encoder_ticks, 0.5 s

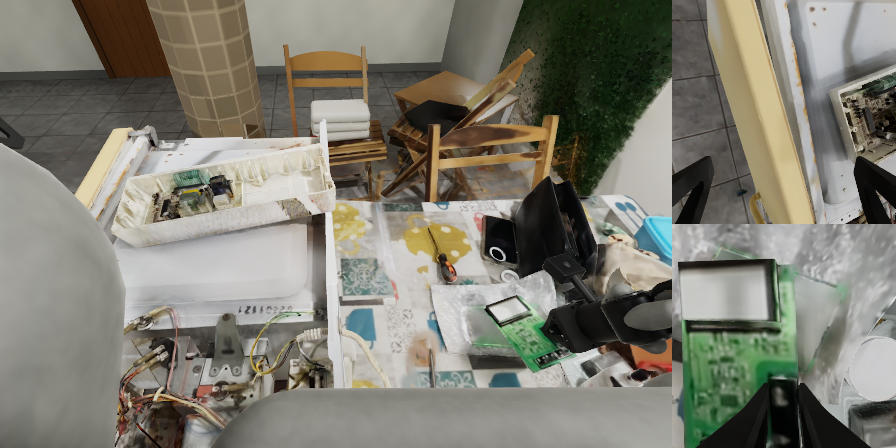R joints 46 66 46 -144 64 72 -2, 334 -329 99, 33 9 -94, 28 -96 1, 18. L joints -58 99 -41 -92 71 61 -55, 411 475 420, 40 -40 -82, -14 -92 37, 90. Torso joints 699. Base. Camera 66 58 649, 69 -1 -72, -1 -100 1
2567,2793,2568,409,2777,2864,2024,18,1390,3178,1585,1006,2855,2745,1418,90,699,0,0,2048

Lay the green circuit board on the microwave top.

2565,2792,2568,406,2781,2866,2024,0,1390,3178,1585,1006,2855,2745,1418,89,699,0,0,2048
